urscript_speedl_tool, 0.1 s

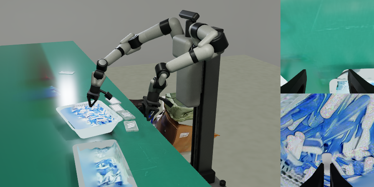R -295 752 1856, -27 96 2, -8 0 -100, 7. L 36 679 1518, -25 97 -8, 26 -1 -97, 47. Camera 839, 0 34 94, 100 0 0

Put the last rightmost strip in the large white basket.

speedl(in_tool([0.011, -0.001, 0.074, 0.02, 0.00, 0.02]), a=5) # right
rq_move(249) # right
speedl(in_tool([0.000, 0.000, 0.000, 0.00, 0.00, 0.00]), a=5) # left
rq_move(119) # left
